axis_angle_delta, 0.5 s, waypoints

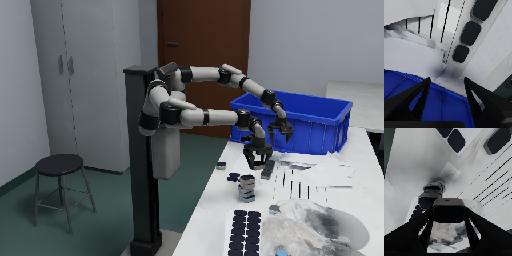R 507 -159 150, 1 0 -100, 74 67 1, 57. L 552 214 121, 0 0 -100, -94 -35 0, 71. Base. Camera 749 -1683 871, -31 89 -34, 94 33 0

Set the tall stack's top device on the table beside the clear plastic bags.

right position: 4.4 8.6 -0.9; rotation: -0.10 -0.70 0.71 0.7; gripper: 1.6
left rotation: 0.91 -0.41 0.07 0.1; gripper: 7.2
